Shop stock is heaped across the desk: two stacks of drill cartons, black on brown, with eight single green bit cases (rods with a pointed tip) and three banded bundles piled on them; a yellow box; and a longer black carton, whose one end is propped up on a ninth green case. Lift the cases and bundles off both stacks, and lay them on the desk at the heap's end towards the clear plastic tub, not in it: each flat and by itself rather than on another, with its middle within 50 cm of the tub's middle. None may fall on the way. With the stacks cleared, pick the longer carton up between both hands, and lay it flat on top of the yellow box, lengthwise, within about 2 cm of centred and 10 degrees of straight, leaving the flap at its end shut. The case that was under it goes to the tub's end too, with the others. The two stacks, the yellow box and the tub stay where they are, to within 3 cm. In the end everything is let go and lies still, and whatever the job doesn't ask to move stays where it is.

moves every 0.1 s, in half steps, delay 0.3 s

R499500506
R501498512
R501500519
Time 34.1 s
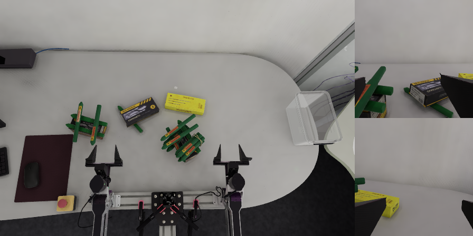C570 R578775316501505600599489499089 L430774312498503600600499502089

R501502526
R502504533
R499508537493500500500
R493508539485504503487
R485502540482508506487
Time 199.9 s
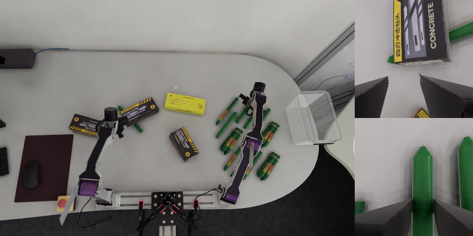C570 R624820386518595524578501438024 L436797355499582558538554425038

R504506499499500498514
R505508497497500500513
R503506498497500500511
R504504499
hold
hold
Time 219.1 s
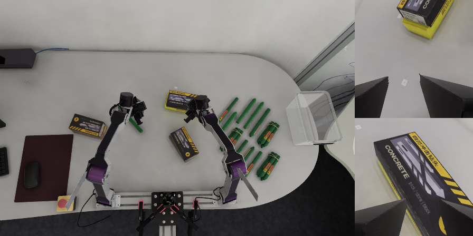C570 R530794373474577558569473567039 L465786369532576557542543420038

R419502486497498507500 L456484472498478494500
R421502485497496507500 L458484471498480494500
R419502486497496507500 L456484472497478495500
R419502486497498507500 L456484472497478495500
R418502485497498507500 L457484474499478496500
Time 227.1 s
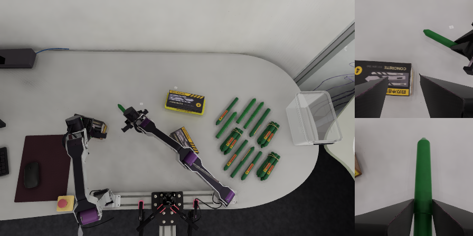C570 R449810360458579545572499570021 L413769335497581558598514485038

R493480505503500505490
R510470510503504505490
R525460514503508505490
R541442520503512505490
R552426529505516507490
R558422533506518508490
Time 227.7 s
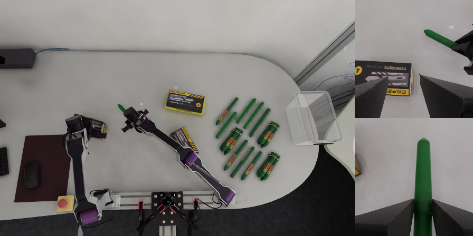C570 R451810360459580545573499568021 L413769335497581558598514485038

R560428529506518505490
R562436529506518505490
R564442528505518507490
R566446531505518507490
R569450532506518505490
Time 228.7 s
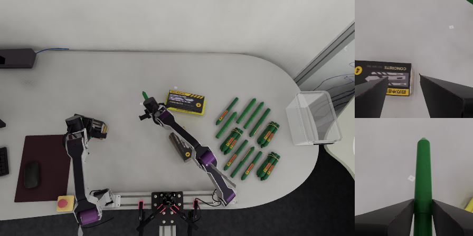C570 R482794371474579556590498544021 L413769335497581558598514485038

R572476532506520505490
R572476532506520505490
R572476530505520504490
R572476532505520504490
R572478532506520505490
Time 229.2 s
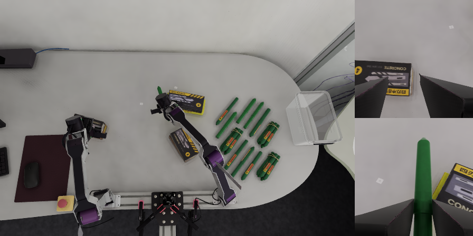C570 R499793377484579559596498529021 L413769335497581558598514485038

R572478532508520504490
R574478531507520503490
R574478531505520504490
R572478532505520504490
R575478533506522501490
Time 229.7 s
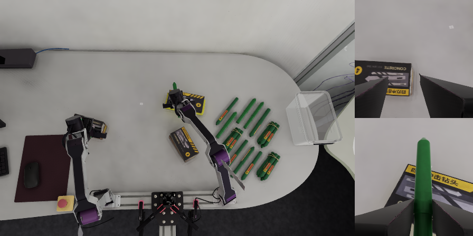C570 R517793383493579561599498513021 L413769335497581558598514485038

R575480530506522501490
R574480531507520503490
R574484531505520504490
R575484533504520502490
R574484531506520501490
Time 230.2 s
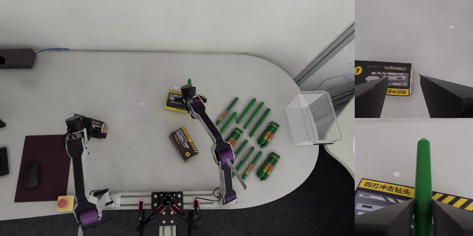C570 R534793389504578562600498496021 L413769335497581558598514485038

R575484533506520501490
R575484533506520501490
R575484533506520501490
R575486530504520502490
R575486530504522502490
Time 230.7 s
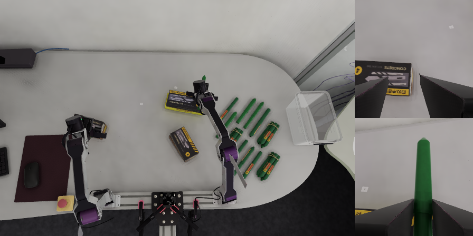C570 R552792395514578561598498480021 L413769335497581558598514485038

R576486532504522499490
R575488533504520499490
R575492533506520501490
R576494532506520501490
R572506530504520499490
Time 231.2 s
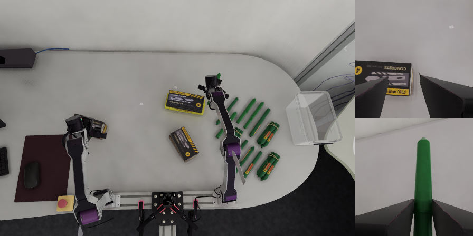C570 R569793401524578558593498464021 L413769335497581558598514485038

R570514529504518499490
R566520527503518500490
R565530525503518500490
R563536526504516499490
R559540524506514501490
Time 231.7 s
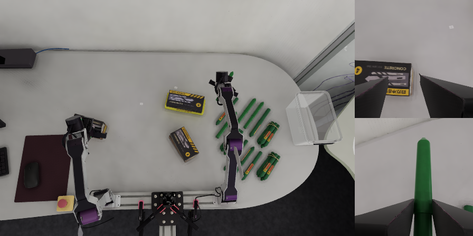C570 R585797407533578553586498450021 L413769335497581558598514485038

R548544522506512501490
R538544519504510499490
R530540518504508499490
R523530515506506501490
R512508514507504500490
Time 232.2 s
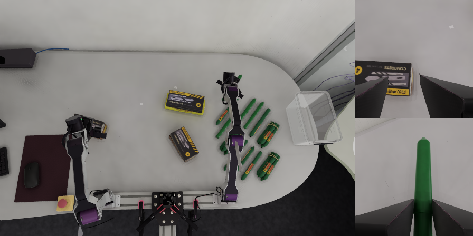C570 R598810410539578549580498440021 L413769335497581558598514485038

R508502511507502500490
R504502509507500500490
R503508508
R502508506
R503498508
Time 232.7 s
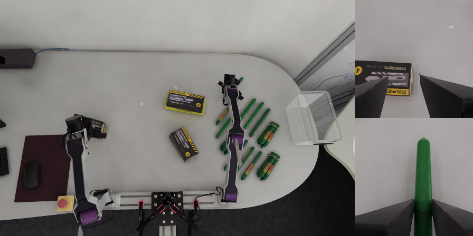C570 R600817411540578549579499438021 L413769335497581558598514485038

R501496509
R501496509
R501500509
R503502508
R501496509
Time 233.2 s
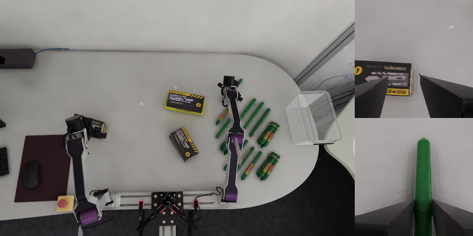C570 R600820411540578549579498438021 L413769335497581558598514485038

R502494506
R502492506
R502490506
R502492506
R502492506
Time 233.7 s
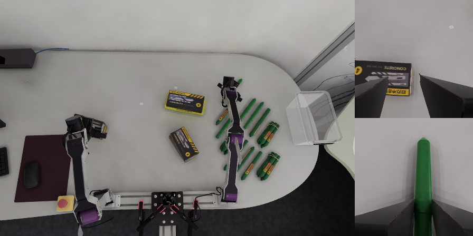C570 R600822411540577549579499438021 L413769335497581558598514485038

R502490506
R502490506
R502492506
R502492506
R502492506
R502490506
R502490506
R502492506503500500514
R502492506503500500513
R502492506503500500511
R502492503
R502494503
R502494503
R498476501
R497458500
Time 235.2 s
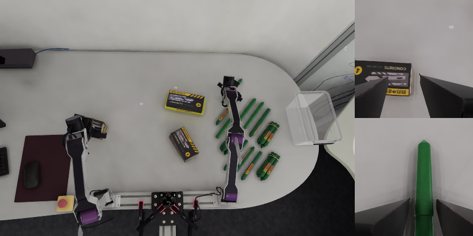C570 R601821412540577550579499438032 L413769335497581558598514485038

R494428492
R494400487
R491390470506500498500
R488392455
R484404440
R485408434
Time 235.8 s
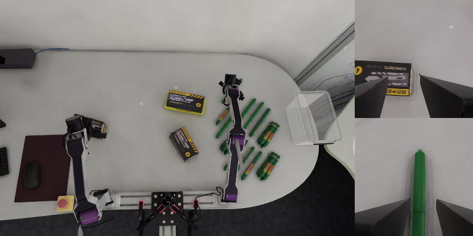C570 R600808408540577549578499438032 L413769335497581558598514485037

R488418442
R491430453
R496456473
R497478490
R498492497
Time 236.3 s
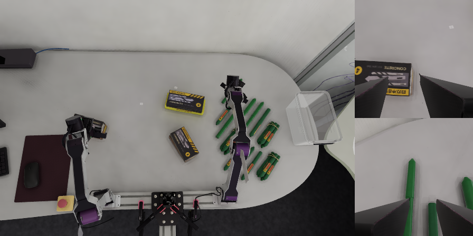C570 R598790395541577550578499438032 L413769335497581558598514485037

hold
hold
R498494501
R497494502
R498494501
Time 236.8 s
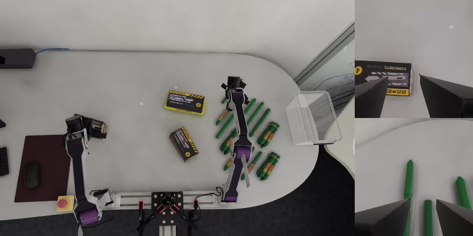C570 R598789393541577550578499438032 L413769335497581558598514485037

R498496501
R498496501
R500494503
R500494503
R498496501
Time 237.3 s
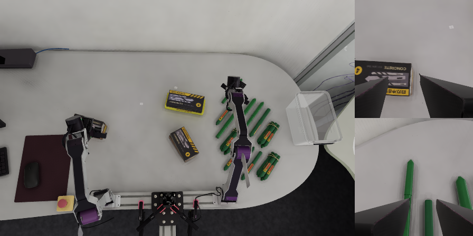C570 R597789393540577550578499438032 L413769335497581558598514485037

R500496500
R498496501
R498494501
R500494503
R498496501
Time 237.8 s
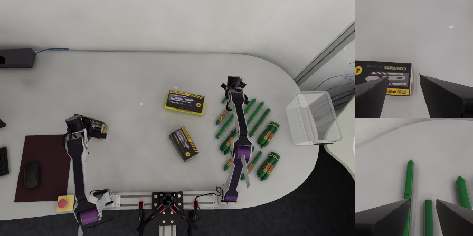C570 R597788393540577550578499438032 L413769335497581558598514485037

R500496500
R500496500
R498496501
